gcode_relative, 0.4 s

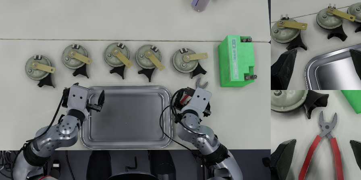R 282 -204 47, 68 -31 -66, -43 -90 -2, 77. L 299 128 121, 79 -24 -56, -30 -95 0, 77. Camera 150 0 915, 18 -1 -98, -2 -100 1

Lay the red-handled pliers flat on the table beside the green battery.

T1 G91 G1 X2.5 Y0.3 Z-17.0 A-0.5 B0.1 C-4.3 S77.3
T2 G91 G1 X0.0 Y0.0 Z0.0 A0.0 B0.0 C0.0 S77.8
